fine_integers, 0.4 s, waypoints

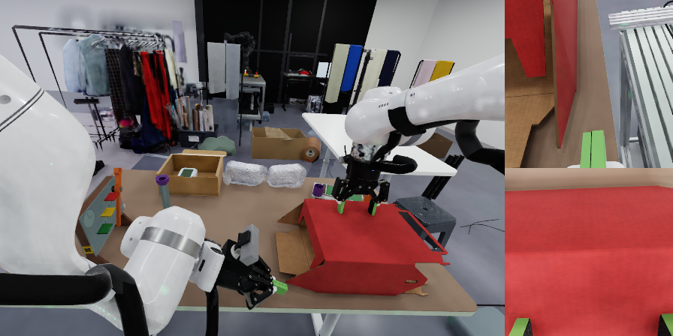R 470 -313 122, -20 1 -98, -3 -100 0, 87. L 281 -77 47, -2 -89 -45, -100 2 1, 0. Camera -19 17 532, 87 -3 -49, -1 -100 6
47029,-31276,12195,-31224,404,3157,8739,28131,-7676,4692,15316,-15499,9328,36

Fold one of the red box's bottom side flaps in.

46745,-31316,11794,-31227,402,3204,8760,31893,-11343,3675,15379,-15514,9316,8
